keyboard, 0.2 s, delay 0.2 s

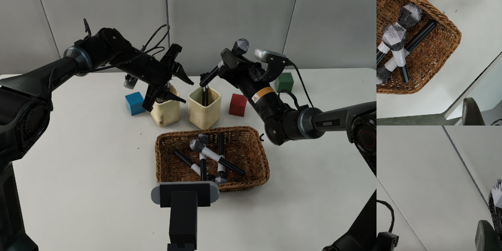R 99 507 667, -45 -13 89, 73 53 44, 18. L -12 580 625, 71 69 15, 44 -60 67, 40. Camera 834, 0 75 66, 100 0 0

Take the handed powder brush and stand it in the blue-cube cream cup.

R> x18 L> a1 f5 s6 i5 e6 j2
